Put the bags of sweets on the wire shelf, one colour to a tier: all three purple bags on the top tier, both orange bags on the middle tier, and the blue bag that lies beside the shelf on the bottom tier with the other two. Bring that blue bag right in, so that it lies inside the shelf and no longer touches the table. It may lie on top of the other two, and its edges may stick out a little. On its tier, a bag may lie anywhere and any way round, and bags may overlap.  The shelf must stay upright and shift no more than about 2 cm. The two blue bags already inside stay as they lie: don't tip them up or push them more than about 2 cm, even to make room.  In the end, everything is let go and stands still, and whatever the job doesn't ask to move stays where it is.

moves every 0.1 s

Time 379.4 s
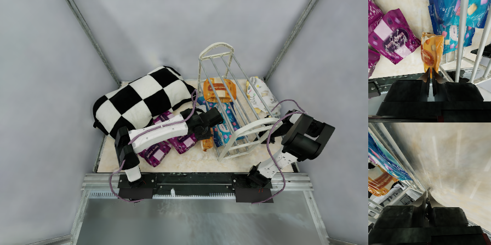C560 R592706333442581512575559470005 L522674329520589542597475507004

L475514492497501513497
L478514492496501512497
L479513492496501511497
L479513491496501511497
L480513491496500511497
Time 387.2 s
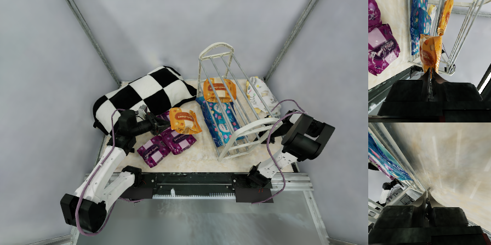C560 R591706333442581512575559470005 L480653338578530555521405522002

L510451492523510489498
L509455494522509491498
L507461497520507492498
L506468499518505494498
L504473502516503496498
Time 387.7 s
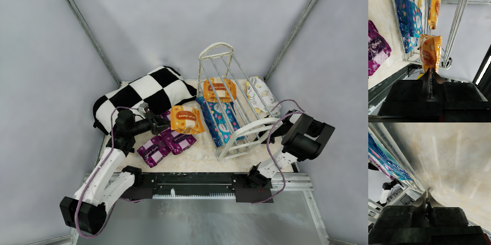C560 R591706333442581512575559470005 L482646335584520551516402513002

L502478504514501497498
L501482505511500498498
L500485505509499498498
L500489504507499499498
L500492504506499499498
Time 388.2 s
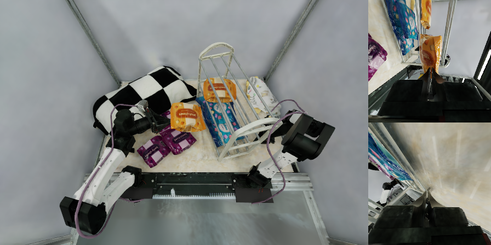C560 R591706333442581512575559470005 L482642335585513551513401504002

L500495503503499500498
L500498503
L499500502
L499500502
L499500502
hold
L500500502
L500501502
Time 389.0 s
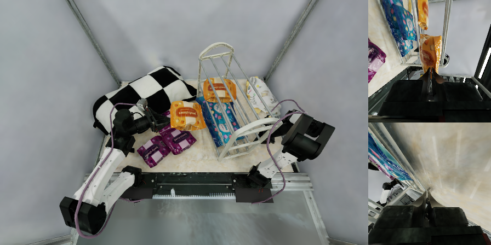C560 R591706333442581512575559470005 L482640336585511552513401501002

L500502501
L499503501
L499503500
hold
hold
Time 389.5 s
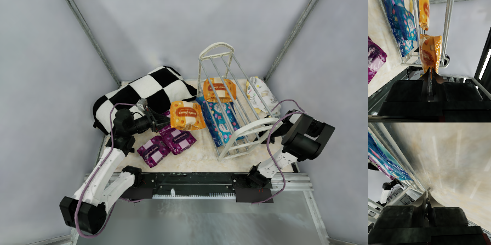C560 R591706333442581512575559470005 L482641336584513552513401502002

hold
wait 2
L511496504503499496498
L522492509506498492498
L534494510507498490498
L539499509506498489498
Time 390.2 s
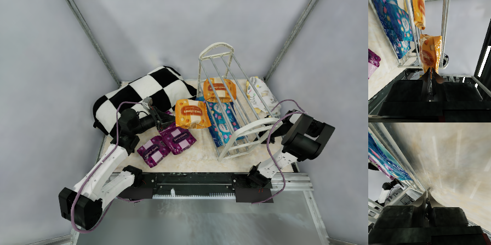C560 R591706333442581512575559470005 L490640337586508550510401498002

L539503509503497490498
L537502509502495491498
L537498509503494491498
L536495508503494491498
L536493508503494492498
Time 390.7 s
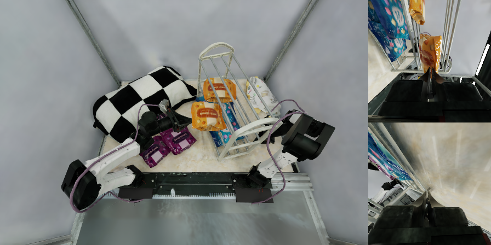C560 R591706333442581512575559470005 L507645337588506548507400500002

L536489508503493492498
L537482509505493492498
L538473509507493490498
L539468510508493489498
L538468509508493489498
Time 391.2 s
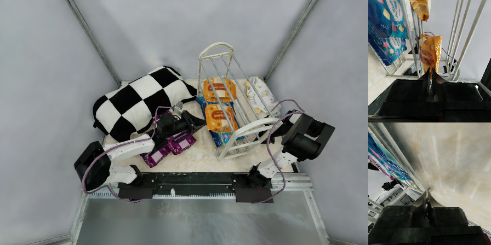C560 R591706333442581512575559470005 L524650337587509549509400501002

L538469508508494488498
L535470506508495488498
L523471506508496488498
L515477505507496489498
L510481505506496490498
